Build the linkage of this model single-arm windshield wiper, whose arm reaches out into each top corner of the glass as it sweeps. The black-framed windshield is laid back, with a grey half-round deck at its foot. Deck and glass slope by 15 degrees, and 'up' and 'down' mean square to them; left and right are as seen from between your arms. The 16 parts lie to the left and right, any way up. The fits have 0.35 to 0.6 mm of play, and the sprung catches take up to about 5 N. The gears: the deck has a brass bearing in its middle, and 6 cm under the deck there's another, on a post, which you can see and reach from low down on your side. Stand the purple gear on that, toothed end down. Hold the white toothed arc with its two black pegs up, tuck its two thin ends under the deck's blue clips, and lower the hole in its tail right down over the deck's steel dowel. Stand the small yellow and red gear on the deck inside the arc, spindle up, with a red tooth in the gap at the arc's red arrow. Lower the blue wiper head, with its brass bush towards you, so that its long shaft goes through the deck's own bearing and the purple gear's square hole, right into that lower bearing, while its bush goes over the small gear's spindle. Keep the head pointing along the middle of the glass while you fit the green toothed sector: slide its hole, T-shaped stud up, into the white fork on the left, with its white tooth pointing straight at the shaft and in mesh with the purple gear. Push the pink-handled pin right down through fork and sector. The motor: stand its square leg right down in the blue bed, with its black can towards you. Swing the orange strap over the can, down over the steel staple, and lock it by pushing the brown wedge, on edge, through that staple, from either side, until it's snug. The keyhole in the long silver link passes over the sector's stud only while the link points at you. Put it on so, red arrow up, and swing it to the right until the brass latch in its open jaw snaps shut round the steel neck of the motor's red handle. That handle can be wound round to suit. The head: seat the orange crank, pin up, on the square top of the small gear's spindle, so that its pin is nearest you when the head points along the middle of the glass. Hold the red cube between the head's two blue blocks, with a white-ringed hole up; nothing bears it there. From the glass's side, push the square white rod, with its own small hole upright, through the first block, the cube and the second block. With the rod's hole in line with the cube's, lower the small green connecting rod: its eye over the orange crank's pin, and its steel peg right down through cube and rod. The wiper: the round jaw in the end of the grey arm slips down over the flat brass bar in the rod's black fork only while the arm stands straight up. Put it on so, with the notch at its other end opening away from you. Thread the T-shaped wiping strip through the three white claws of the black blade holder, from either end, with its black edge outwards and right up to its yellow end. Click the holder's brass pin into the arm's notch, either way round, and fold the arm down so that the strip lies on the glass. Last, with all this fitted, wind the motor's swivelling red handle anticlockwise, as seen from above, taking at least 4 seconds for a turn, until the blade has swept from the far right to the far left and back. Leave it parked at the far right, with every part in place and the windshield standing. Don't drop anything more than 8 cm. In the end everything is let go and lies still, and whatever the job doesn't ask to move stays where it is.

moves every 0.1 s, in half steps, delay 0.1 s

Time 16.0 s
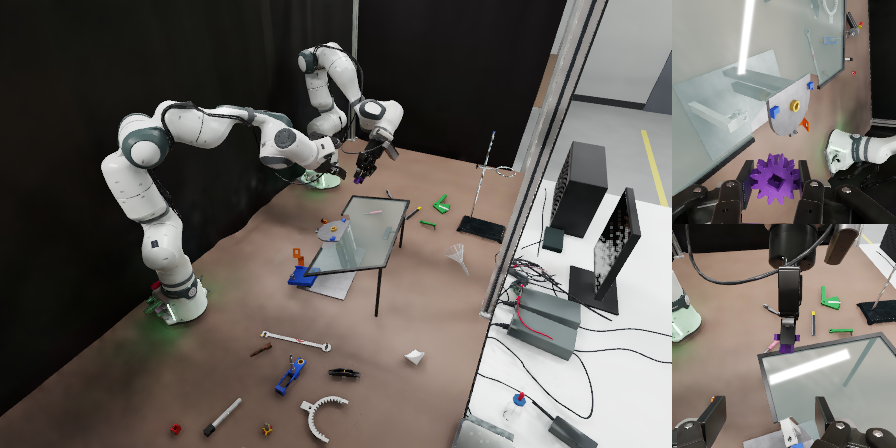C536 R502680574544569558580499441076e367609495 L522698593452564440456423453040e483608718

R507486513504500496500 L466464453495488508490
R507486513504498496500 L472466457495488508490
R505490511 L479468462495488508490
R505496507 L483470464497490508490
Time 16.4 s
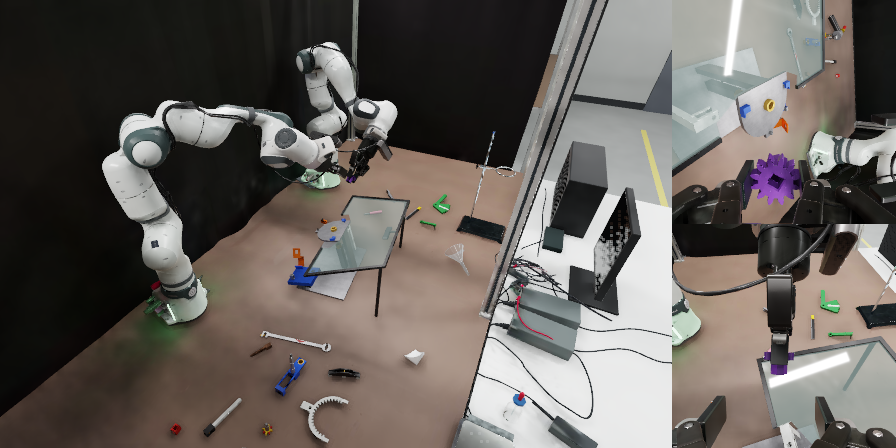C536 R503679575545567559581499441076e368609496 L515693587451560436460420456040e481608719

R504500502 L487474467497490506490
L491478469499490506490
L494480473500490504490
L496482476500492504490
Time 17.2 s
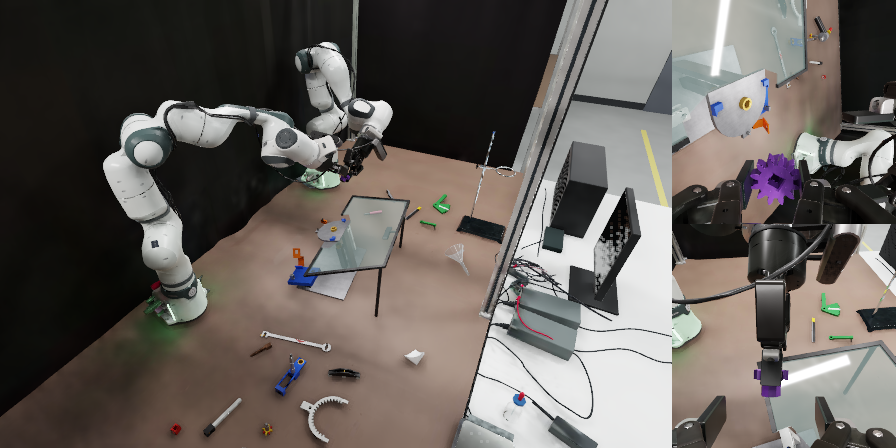C536 R503679575545567560581498441076e369609496 L509689582450555434464417458040e480608720

L506486482502492504490
L509488485502492502490
L511488487502492502490
L511490487502492502490
L511490487502492502490
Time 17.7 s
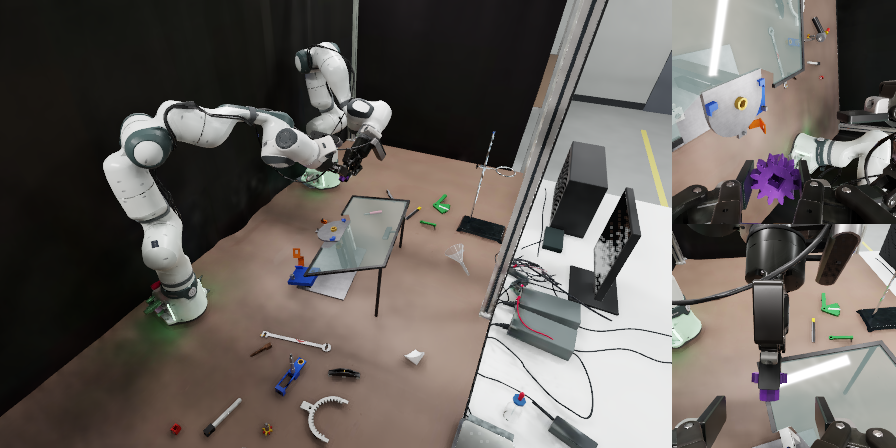C536 R503679575545567560581498441076e369609496 L508688581450555433465416458040e480608720

L507492489502494502490
L505494492
L503498494
L502502498
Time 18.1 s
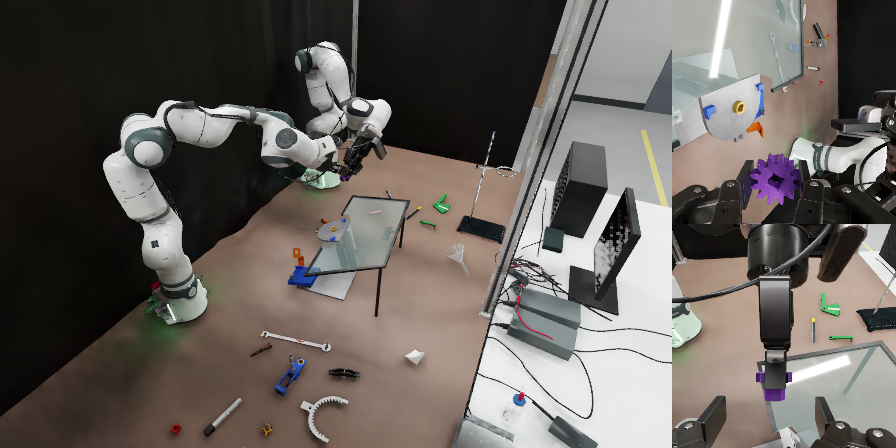C536 R503679575545567560581498441076e369609496 L509687580452555432467417456040e480608720

L502504498
L502504500
L502504500
L502504500
L502504500
L502504500
L502504500
L502504500
L502504500
L500504500
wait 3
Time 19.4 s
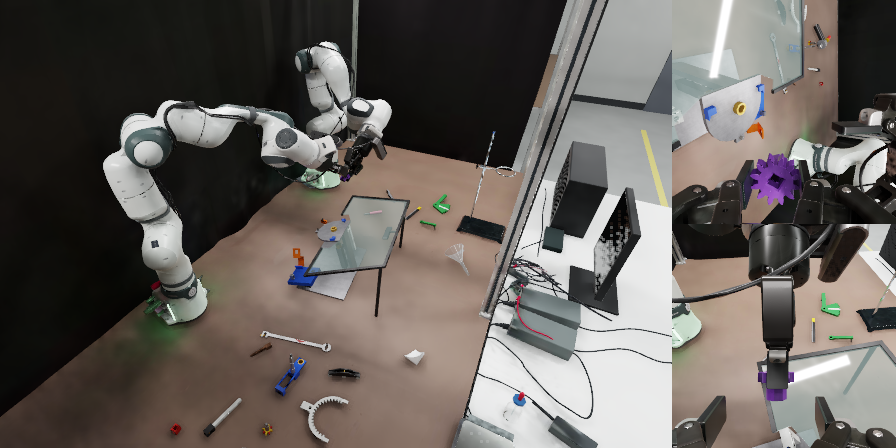C536 R503679575545567560581498441076e369609496 L509687580452555432467416456040e480608719

hold
R511508513502502500500
R522516524
R527522531502502502500
R533528533
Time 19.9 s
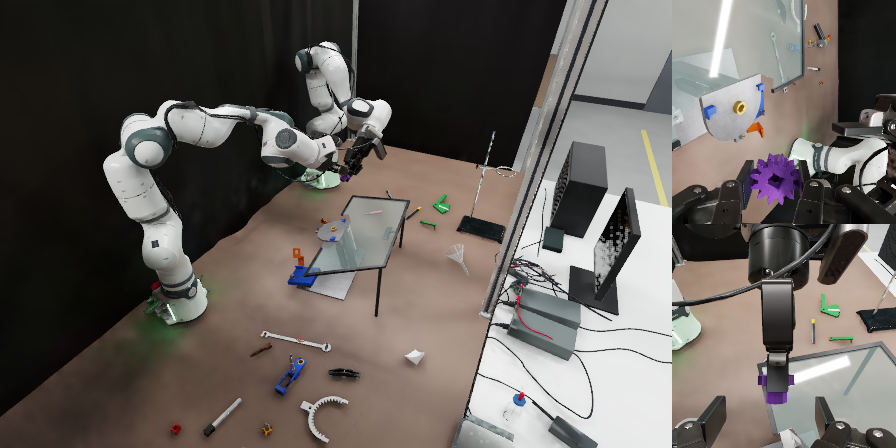C536 R504679576545566560581499441076e369609496 L509687580451555432467416456040e480608719

R533528531
R532526527
R528522527
R524520526
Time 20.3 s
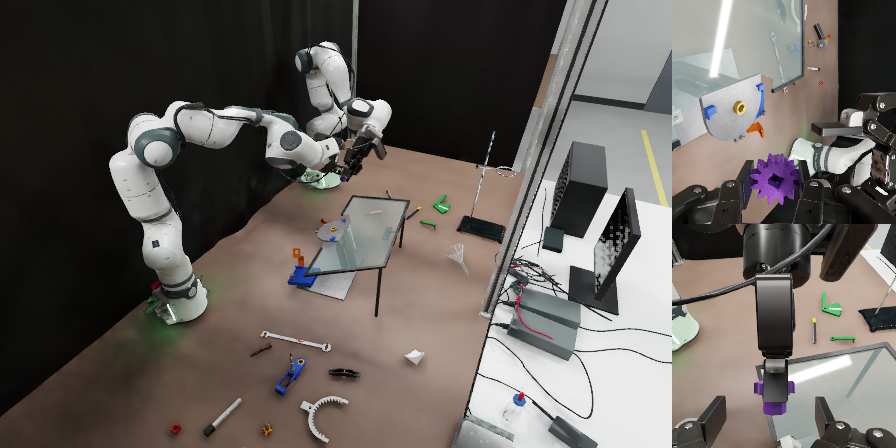C536 R506682579545567560580499441076e374610498 L509687580451555432467416456040e480608719

R522518524
R522518524
R518514520
R520514520
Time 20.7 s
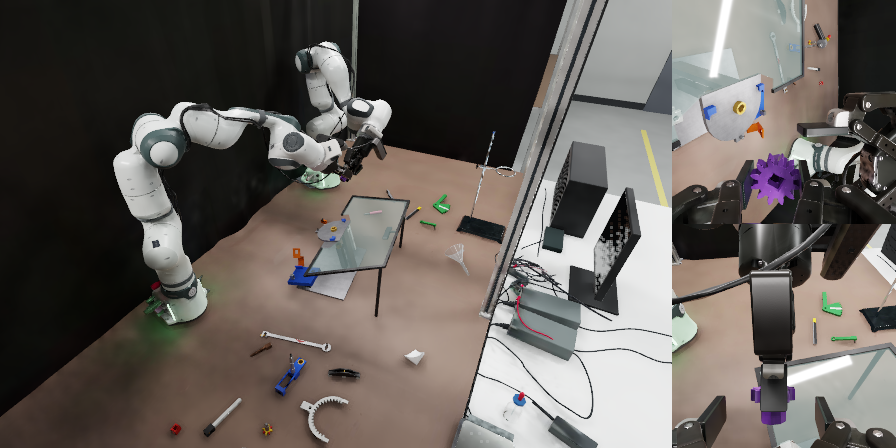C536 R508684581545567560580500440076e377611499 L509687580451555432467416456040e480608719

R520516522
R518514520
R516512518
R513508513
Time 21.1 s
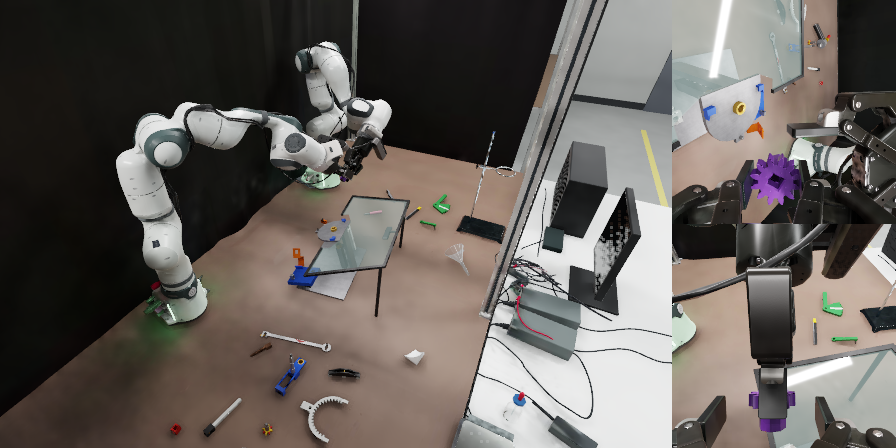C536 R509685582545567560580500440076e378611499 L509687580451555432467416456040e480608719

R511506511
R509504509
R508504505
R506502501
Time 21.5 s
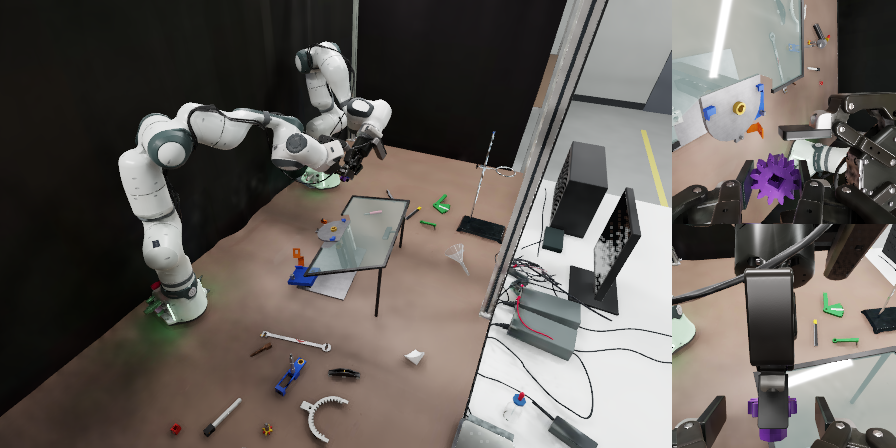C536 R510686584545566560580500440076e380612500 L509687580451555432467416456040e480608719

R502500498
R500500496
R498498496
hold
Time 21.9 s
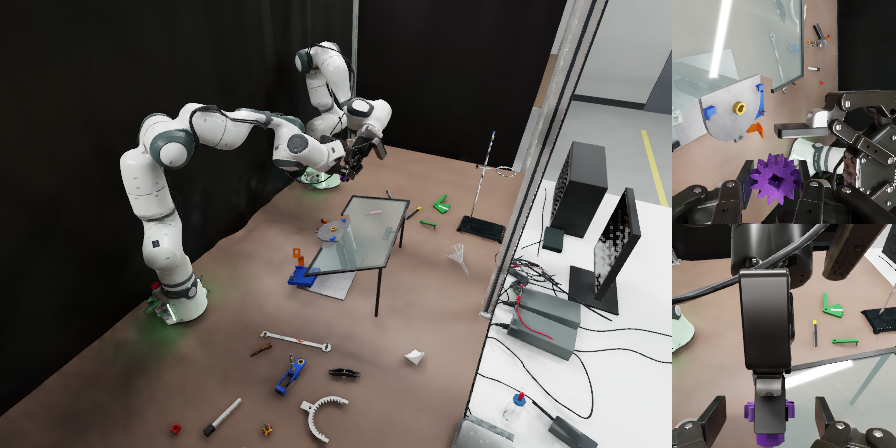C536 R511687584545566560580500440076e381612500 L509687580451555432467416456040e480608719

hold
R496500500500500500460
R496500500500500500460
R496500500500500500460
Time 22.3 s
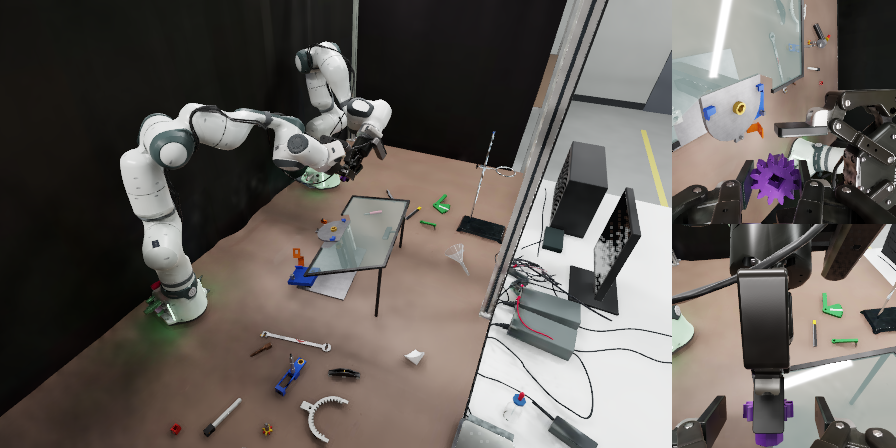C536 R511687584545566560580500440068e381612500 L509687580451555432467416456040e480608719

R498500498500500500460
R498500498500500500460
R498500496500500500460
R498500496500500500460
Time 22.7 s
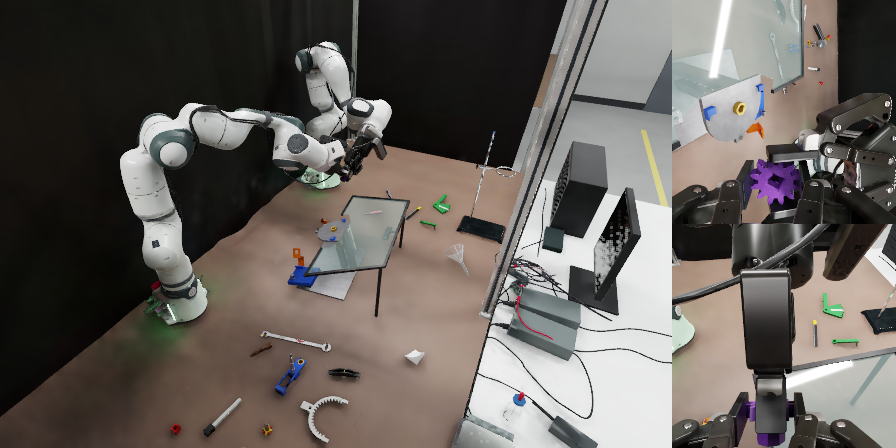C536 R511686584545566560580500440041e381612500 L509687580451555432467416456040e480608719

R498500496500500500460
hold
hold
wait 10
L500502500500500500514
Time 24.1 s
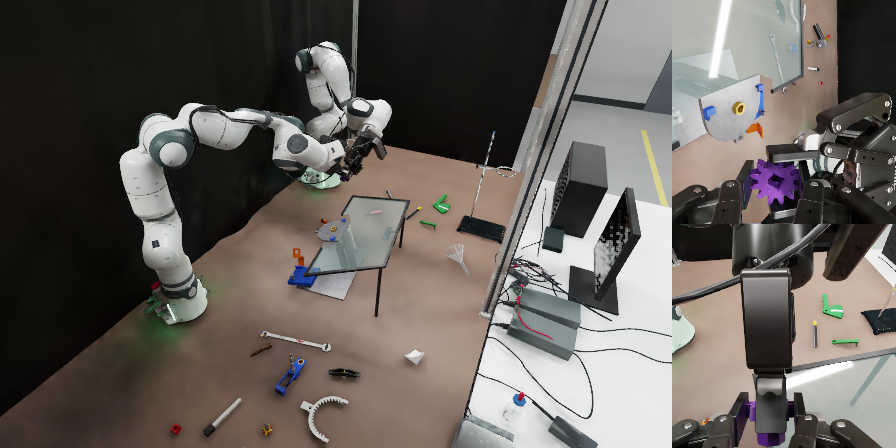C536 R511686584545566560580500440041e381612500 L509687580451555432467416456040e480608719

L500502500500500500511
L500502500500500500511
L502502500500500500507
R497498506
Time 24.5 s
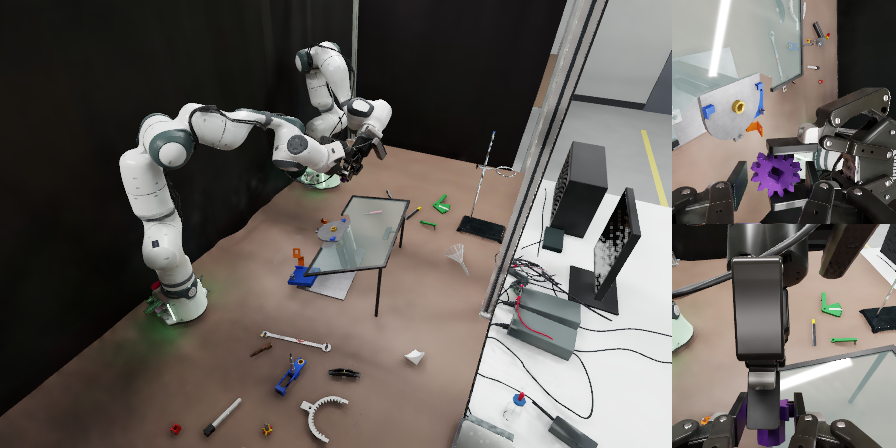C536 R511687583545566560580500440041e381612500 L509687580451555432467416456051e480608719

R495496512 L504502498
R495496514 L504502498
R497496512 L504502498
R497498512
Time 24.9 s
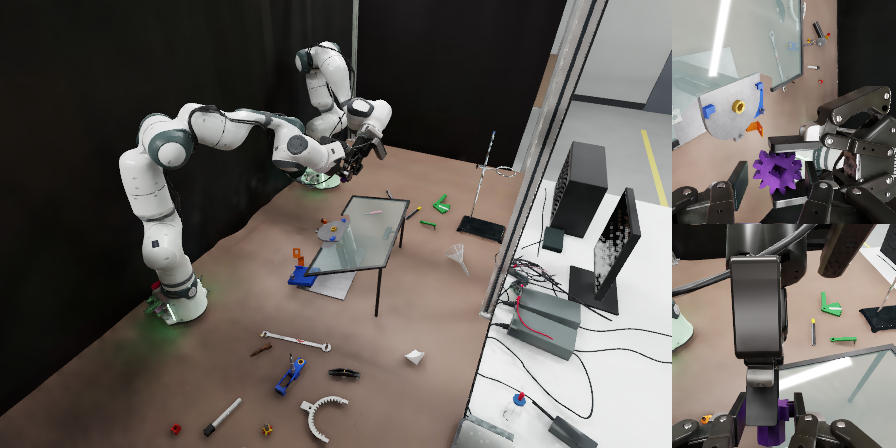C536 R511687583545566560580500440041e380612500 L509687580451555432467416456051e480608719

R499498508
R501500506
R504500502
R504500500 L516484518
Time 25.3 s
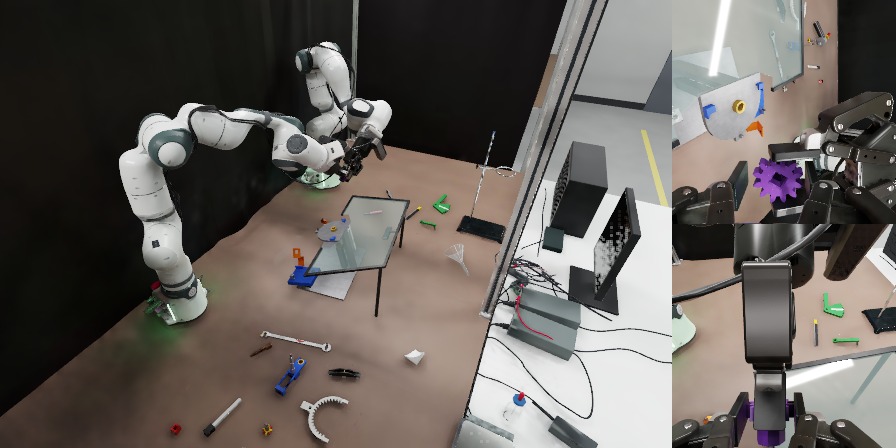C536 R510687584544566560580500441041e380612500 L509687580451555432467416456051e481608719

R504500500 L531468537
R504500500 L539454556
R504500500 L540440568
R504500500 L525448559
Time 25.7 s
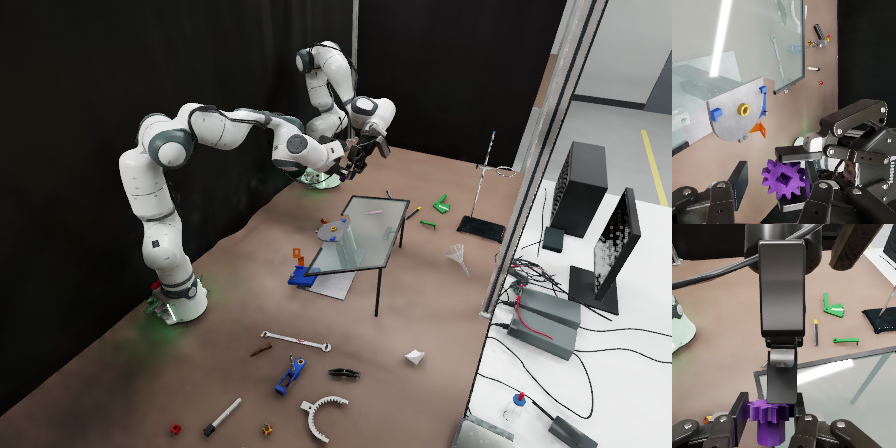C536 R510687584544566560580500441041e380612500 L514685583451555432467416456051e481608720

R504500500 L504462543
R504500500 L487478527
R504500500 L482488520
R504500500 L482492520
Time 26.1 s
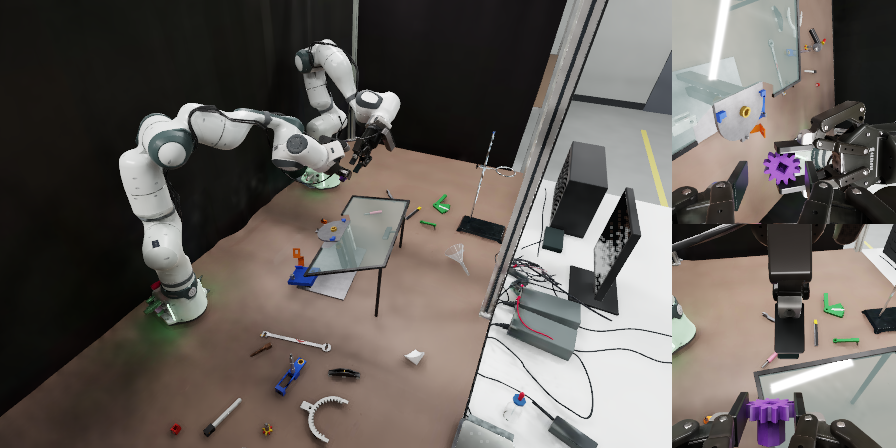C536 R510687584544566560580500441041e380612500 L518681587451554432466416458051e479609723

R504500500 L482494520
L484494519
L489494515
L493496509
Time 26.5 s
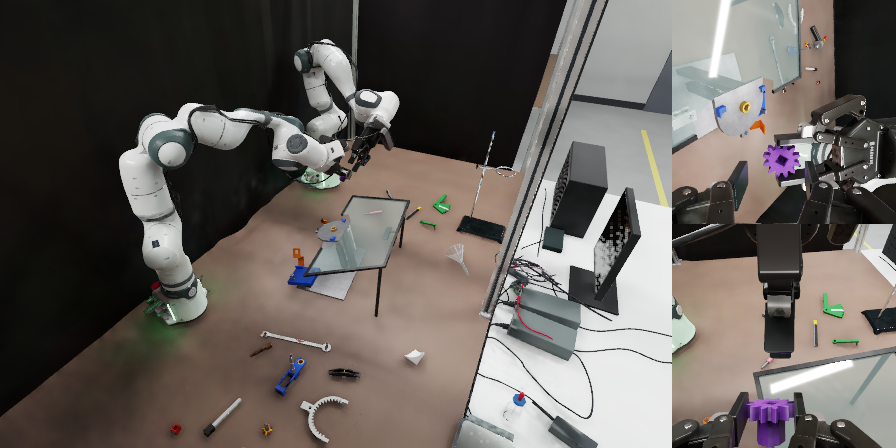C536 R510686584545566560580500440041e380612500 L516680588451554432467416457051e477609724

L498498504
hold
L502504496
L503504494
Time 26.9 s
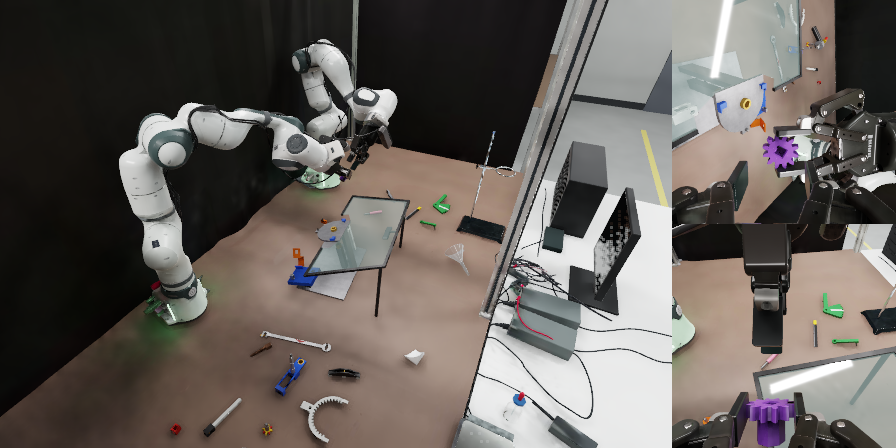C536 R510686584545566560580500440041e380612500 L515679590451555432467416456051e475609726

L503502494
L505502494
L505502494
L505502494
L505502494
L503502494
L503502494
L503502494
L503500494
L503500494
L503498494
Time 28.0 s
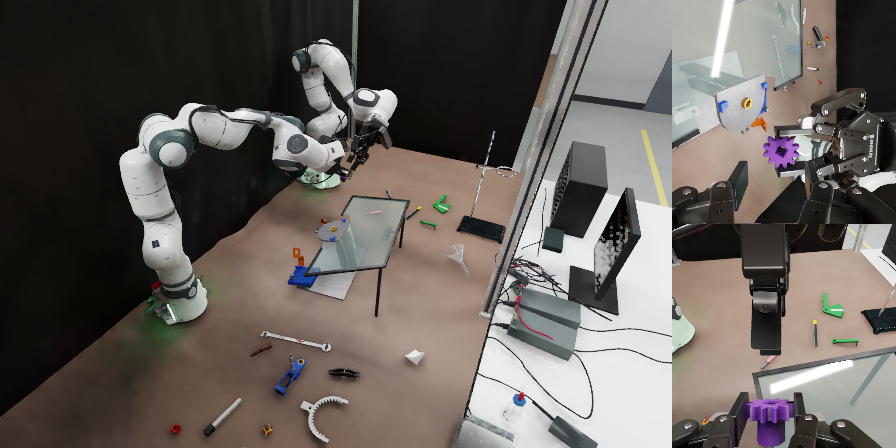C536 R511686584545566560580500440041e381612500 L515680590451555432467417456051e475609725

L502498496
hold
hold
hold
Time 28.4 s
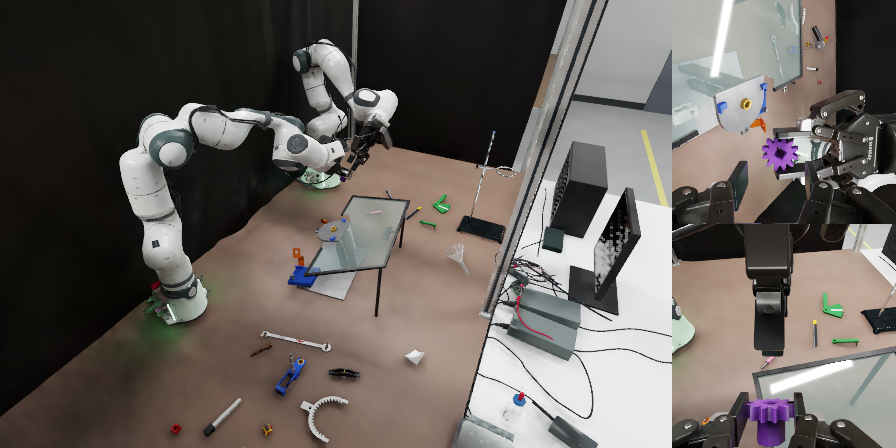C536 R511686584545566560580500440041e381612500 L516680589451555432467416456051e476609725

hold
R490514501488498501490 L527506515504498496500
R480530502478496500490 L552512529509498495500
R472544503470494499490 L575516541511498493500
R464556503466494497490 L584516546512498495500
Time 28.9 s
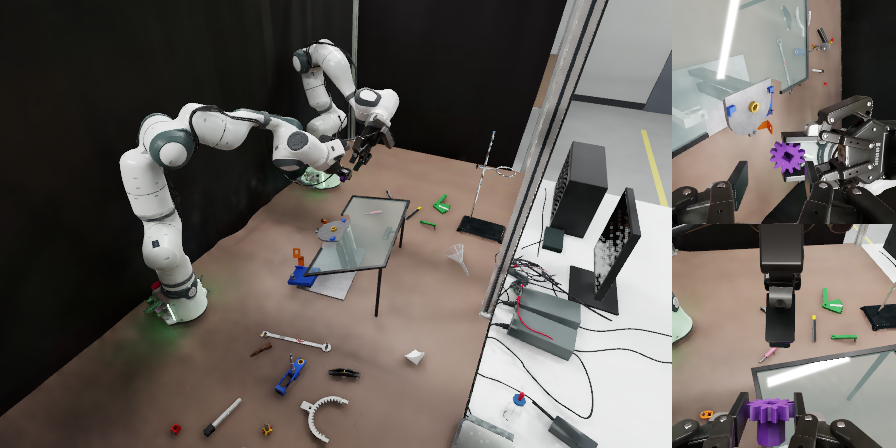C536 R510688584544570556581496441041e381612500 L520681591453558433465419454051e476609724

R462560500464494497490 L584516548512498497500
R460560500464492497490 L580516546514498497500
R460558498464492497490 L578516547514498497500
R462556497464492497490 L576516547514498497500
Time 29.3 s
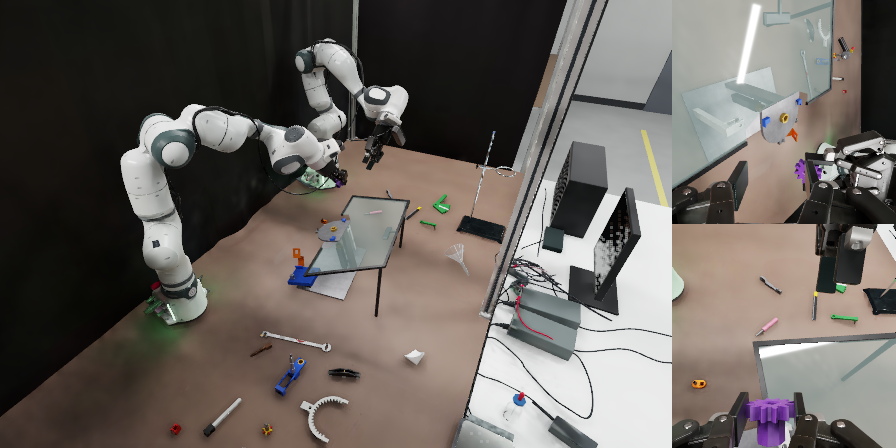C536 R505696585543579544583485446041e381612501 L534685599458565437462424448051e479609723

R462556497464494499490 L574516549516498499500
R460558494464492499490 L574516549516498499500
R461558492464492501490 L574516551516498497500
R461558492464492501490 L574516551516498497500
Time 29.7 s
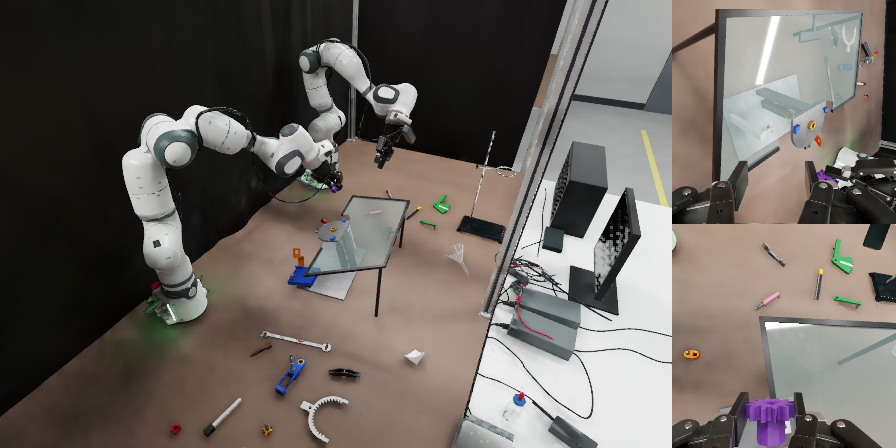C536 R501703586544584531584474453041e382612502 L546688606461571441459430442051e483608720

R463556491462494500490 L572516551516498497500
R465554491462494500490 L571514553516498497500
R469552493462494499490 L571514553518498498500
R474548494462494499490 L571514555518498498500
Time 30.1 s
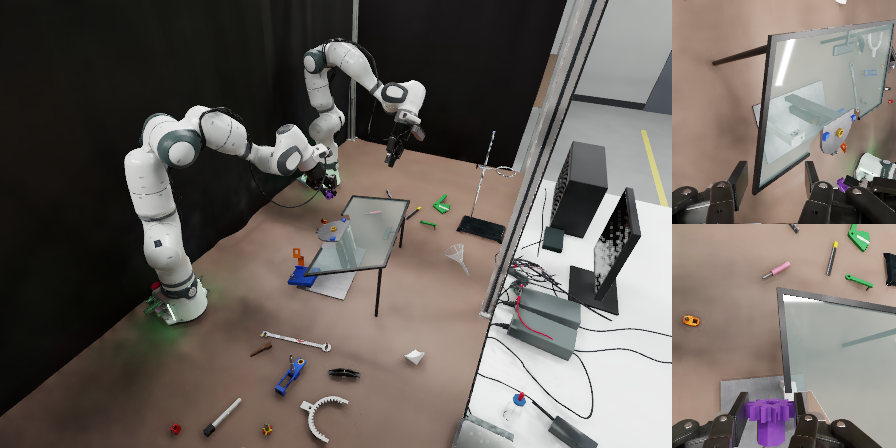C536 R495711586544588517585465461041e383613503 L559691614465577447457436436051e487608718

R476548494462494499490 L571516555518496496500
R478548494460494498490 L569516555518496496500
R480546494460492498490 L567516554518496496500
R480546496460492498490 L567516556518496496500
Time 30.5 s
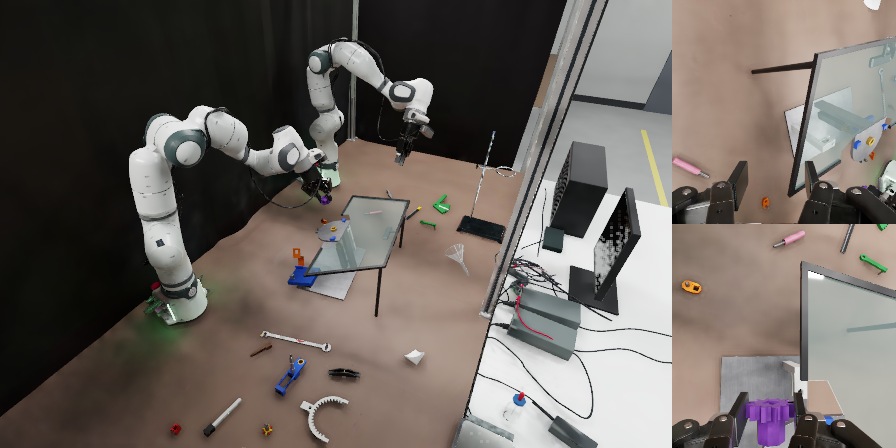C536 R490719586544590502586458471041e385614506 L571695623470583454455445430051e492608717

R480544496460494498490 L567516556518496496500
R482542494460494498490 L569516557518496496500
R484540495460494496490 L569516557518496496500
R484540495460494496490 L569516557518496496500
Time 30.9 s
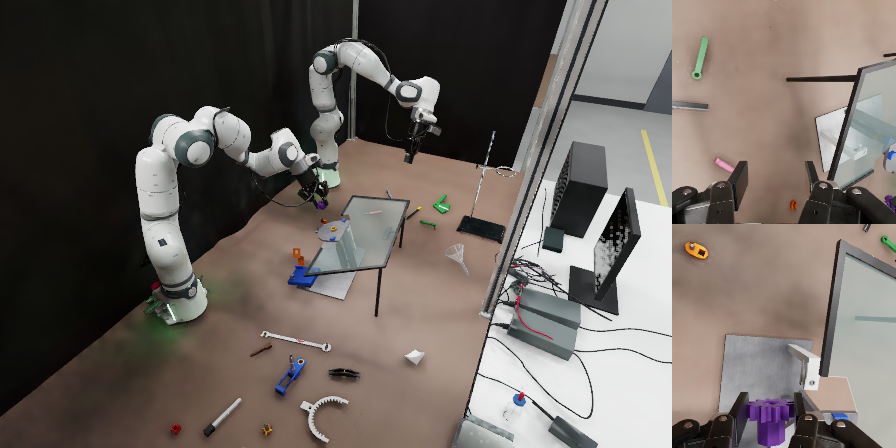C536 R486726586545588486587453483041e389616511 L582698632475589462453454424051e497608715

R487538493460494496490 L567516556518496496500
R487538493460492496490 L567516556520496496500
R489536493460492496490 L567516556520496496500
R489534493460492496490 L569516557520494496500
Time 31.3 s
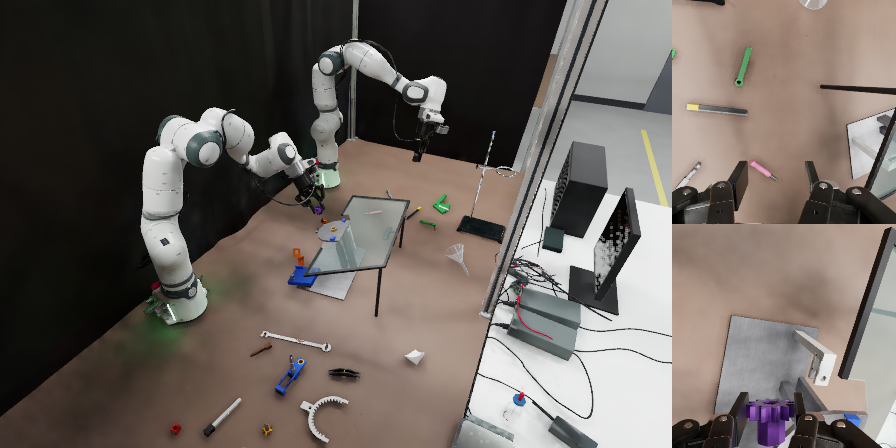C536 R483732585547584472586450495041e392619516 L594701641480593470452464420051e502609714

R489532493460494496490 L569516557519494494500
R491530493460494496490 L569516557519494494500
R493528493460494496490 L571516557519494494500
R493526493458492496490 L573516557519494492500
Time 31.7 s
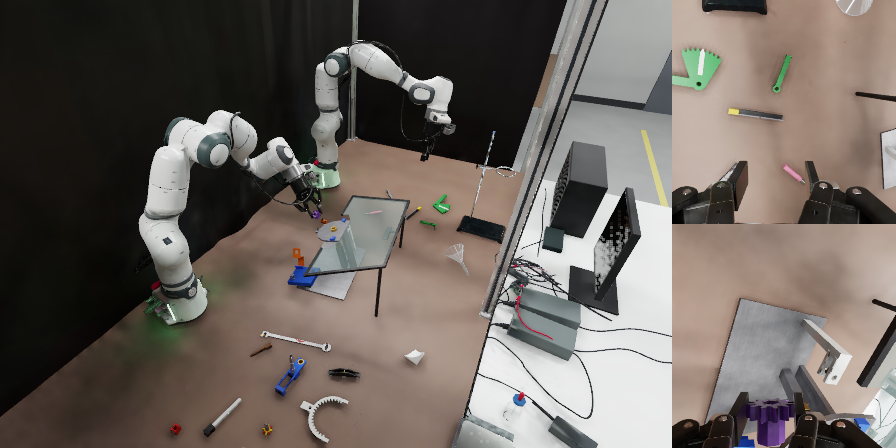C536 R481737585549577459586449507041e396624522 L605704650484597479452474416051e508610712

R495524491458492496490 L575518555519494492500
R495522491458492496490 L575518553519494492500
R497520492458490498490 L577518553519494492500
R499518490456490498490 L577518553519494490500
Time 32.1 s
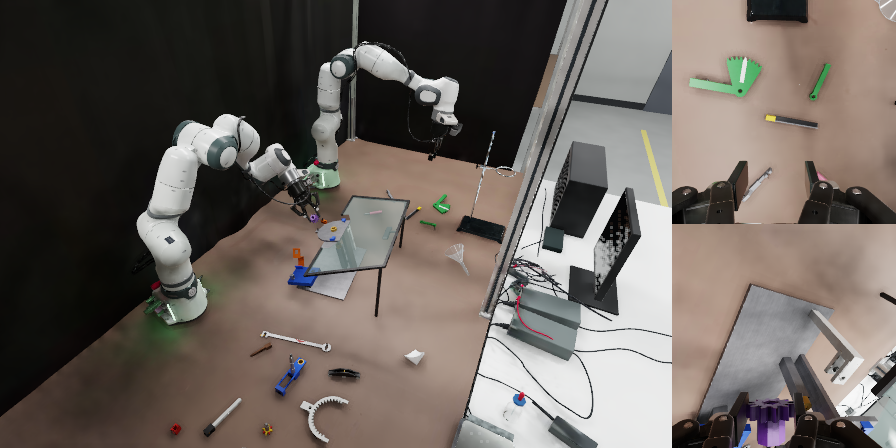C536 R478741584552567447584450518041e398629529 L616707660489599489452485413051e514612711

R501516490456490500490 L577518553519494490500
R503514490456490500490 L577518553519494490500
R505512490456490500490 L577518553519494490500
R505510488450488497490 L555510535513496493500
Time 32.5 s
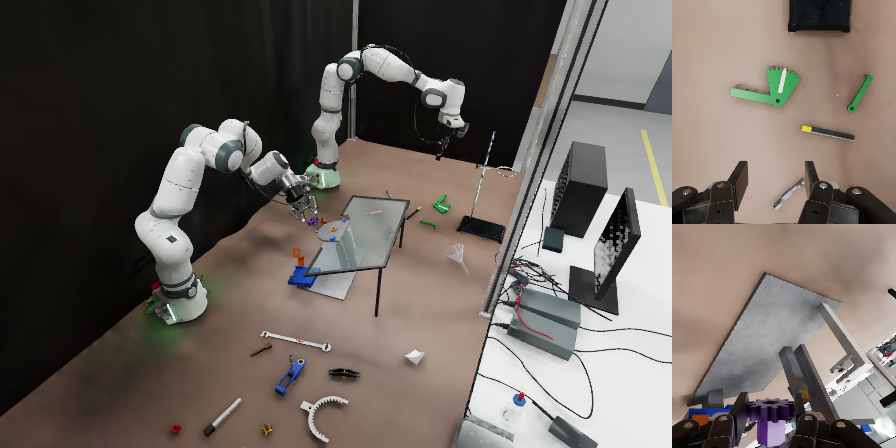C536 R477745583554557438583453530041e400636536 L628711669494600499453496412051e520615710

R505510488444488497490 L533504517508496497500
R503508488438488498490 L514498503
R505508490436488498490 L502494500
R507504491436488498490 L498492500
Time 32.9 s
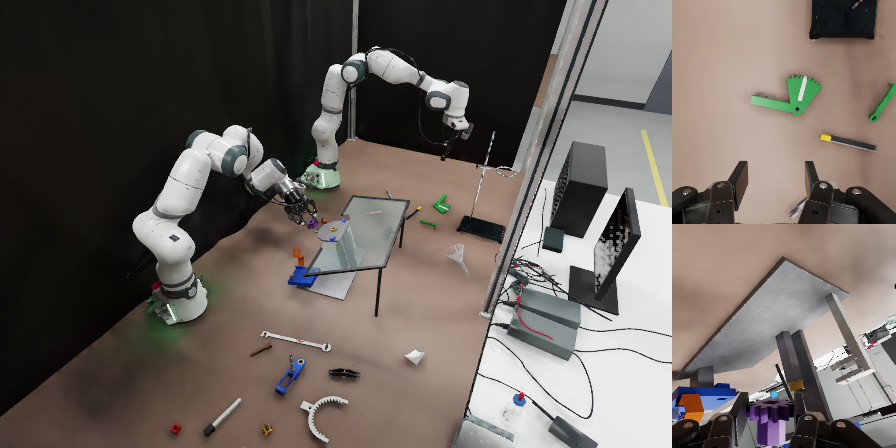C536 R476748581559539429580461545041e401644544 L634713672496600503454501411051e525617709

R511502491438488498490 L496492500
R513496491438488498490 L494492499
R513492489436490498490 L492494499
R529488473450492497490 L492496501
